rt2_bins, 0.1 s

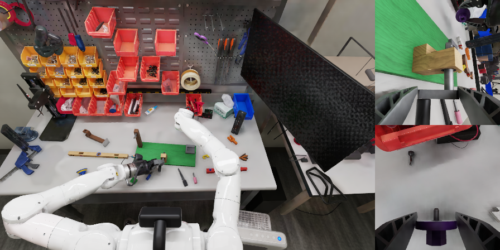R 664 -108 62, 48 -16 -86, -32 -95 0, 48. L 419 61 56, 46 -78 -43, -3 -50 87, 49. Camera -81 -61 1046, 62 -2 -78, 0 -100 3

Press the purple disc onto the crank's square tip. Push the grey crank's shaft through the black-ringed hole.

0 128 128 128 128 128 128 240 130 128 128 128 128 128 236
